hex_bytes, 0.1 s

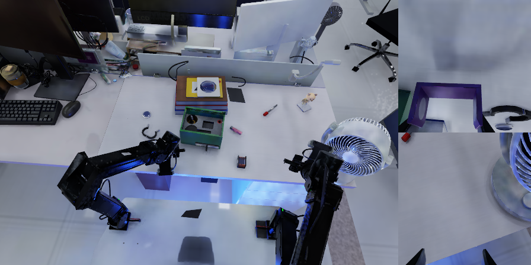R 402 725 317, 29 71 64, 91 0 -41, 44. L -124 880 444, 0 85 53, -100 4 -6, 46. Camera 932, 2 85 52, 100 -2 0

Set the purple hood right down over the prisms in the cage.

80080080080080080080B80280480681E8AD774985
